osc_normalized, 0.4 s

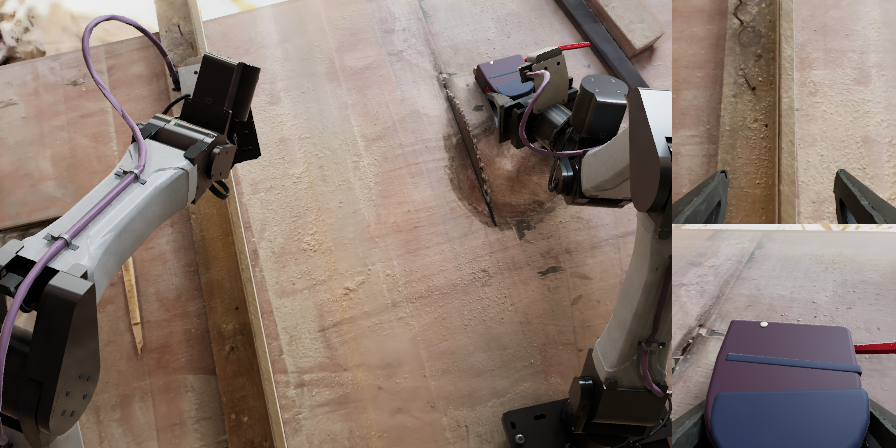R 483 -360 21, 89 21 -40, 21 -98 -3, 67. L 450 81 110, 61 2 -79, 3 -100 0, 55. Camera -33 20 895, 38 -8 -92, -21 -98 0

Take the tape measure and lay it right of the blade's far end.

[-0.003, -0.001, -0.003, 0.000, 0.008, 0.007, 0.40, 0.000, 0.000, 0.000, 0.000, 0.000, 0.000, -0.20]
